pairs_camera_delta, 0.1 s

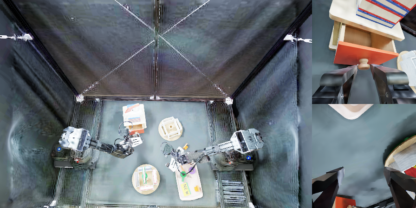R 81 360 1130, -50 32 80, -48 67 -57, 61. L -138 212 1219, 19 -38 91, 91 -28 -31, 22. Camera 1256, 2 -44 -90

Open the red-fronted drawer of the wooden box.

R: position x=+0 y=+0 z=+0 | L: position x=+2 y=+18 z=-8 rotation rx=-0.3 ry=+0.0 rz=-0.3 grip=-22
